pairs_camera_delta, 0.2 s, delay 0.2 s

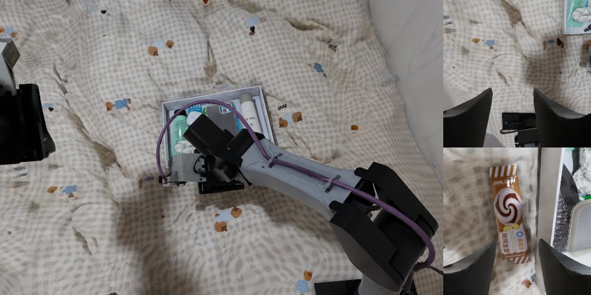R 15 60 797, -23 22 95, -13 -97 20, 48. L -287 -4 510, -3 -15 99, 100 -7 2, 47. Camera 810, -2 -36 -93

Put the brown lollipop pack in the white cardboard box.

R: position x=-9 y=+8 z=+7 rotation rx=-1.3 ry=-3.4 rz=-1.2 | L: position x=+0 y=+0 z=+0 rotation rx=+0.0 ry=+0.0 rz=+0.0 grip=-1
